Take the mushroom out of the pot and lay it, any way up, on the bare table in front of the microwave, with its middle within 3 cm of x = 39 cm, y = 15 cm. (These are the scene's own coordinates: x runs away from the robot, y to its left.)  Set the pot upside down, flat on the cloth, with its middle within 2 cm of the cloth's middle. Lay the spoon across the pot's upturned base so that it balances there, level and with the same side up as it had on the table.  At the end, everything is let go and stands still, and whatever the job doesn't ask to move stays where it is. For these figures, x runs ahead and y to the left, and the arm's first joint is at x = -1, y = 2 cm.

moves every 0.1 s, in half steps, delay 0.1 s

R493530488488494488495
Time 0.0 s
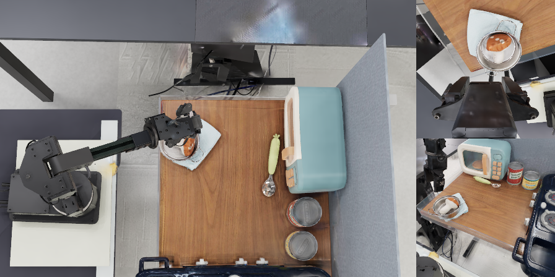C580 R481793309484597520543489589051

R489562477475484477495
R482578476471478477493
R484580483473472478495
R487552494484480488500
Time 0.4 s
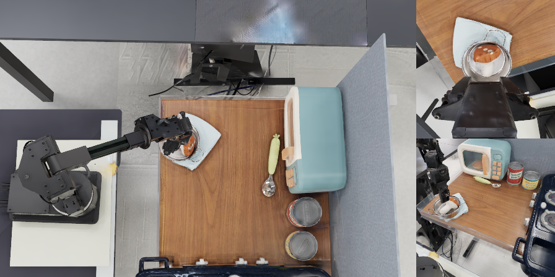C580 R480804303497600505536497593043

R492522503494490499500
R502508505
R505506504
R503506504
R503506504
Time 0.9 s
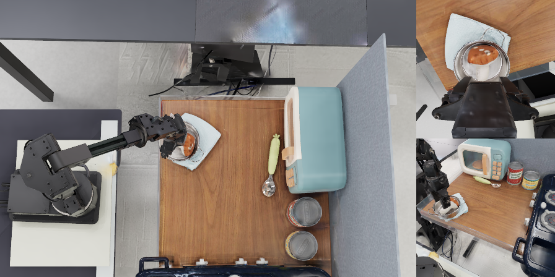C580 R478808303499600500531500595042

R503504504
hold
hold
hold
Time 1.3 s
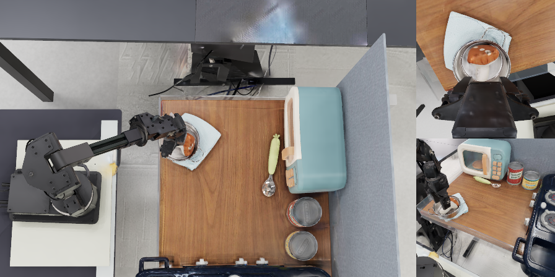C580 R478808303498600499530501595042

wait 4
R500508500
R500518500
R499534502
R497548501
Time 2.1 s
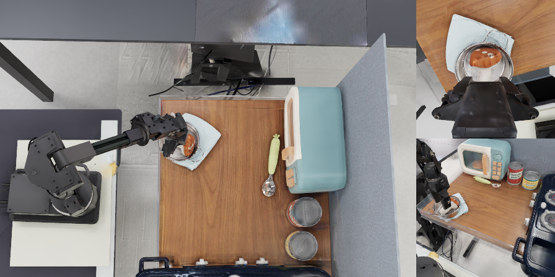C580 R479810304500600500530499595042

R493544497
R491534496
R493518497
R495510497
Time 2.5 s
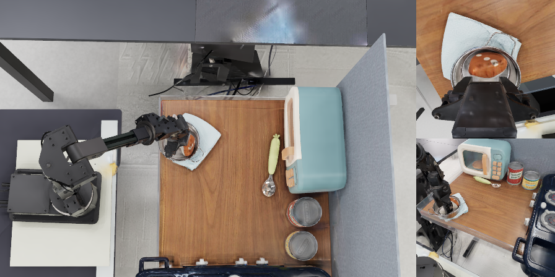C580 R480817304500600500530500595042

R495506497499500502494
R493506497499500502494
R495504497499500502488
R493504497499500502488
